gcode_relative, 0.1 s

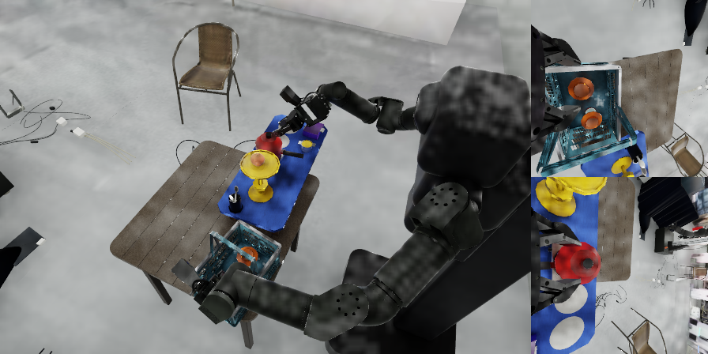R 584 -213 322, 72 2 -70, 3 -100 0, 56. L 538 450 222, 34 -42 -84, -31 -90 31, 67. Camera 228 750 1192, 26 -60 -75, -92 -39 0

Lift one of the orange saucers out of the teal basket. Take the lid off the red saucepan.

T1 G91 G1 X0.0 Y0.0 Z0.0 A0.0 B0.0 C0.0 S55.3
T2 G91 G1 X-0.7 Y-8.1 Z-9.4 A2.7 B-0.3 C-0.7 S65.6
